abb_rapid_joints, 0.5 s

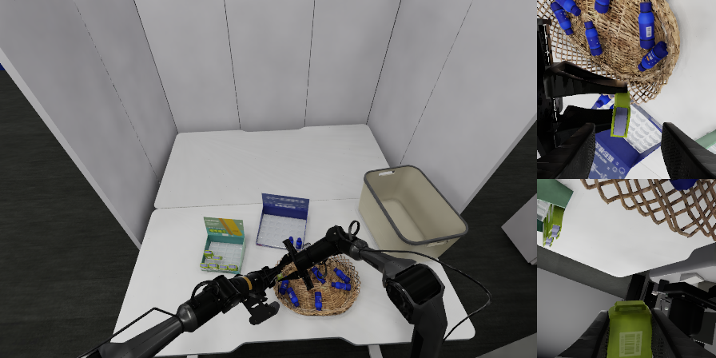R joints 23 112 -70 64 62 45, 287 11 165, -17 81 -57, -87 -39 -30, 29. L joints -47 76 -50 5 29 108, 247 53 215, 45 -43 -78, -18 81 -56, 48. Camera -90 43 994, 70 -1 -72, -5 -100 -3
T_ROB_R: MoveAbsJ [22.9,111.6,-69.7,63.6,62.0,45.2], vmax, fine, tool0;
T_ROB_R: g_MoveTo 28.8;
T_ROB_L: MoveAbsJ [-46.5,76.2,-49.6,5.3,29.2,108.1], vmax, fine, tool0;
T_ROB_L: g_MoveTo 48.0;

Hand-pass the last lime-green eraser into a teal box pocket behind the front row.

T_ROB_R: g_MoveTo 0.0;
T_ROB_L: MoveAbsJ [-45.1,81.7,-52.9,1.6,27.4,119.1], vmax, fine, tool0;
T_ROB_L: g_MoveTo 48.4;
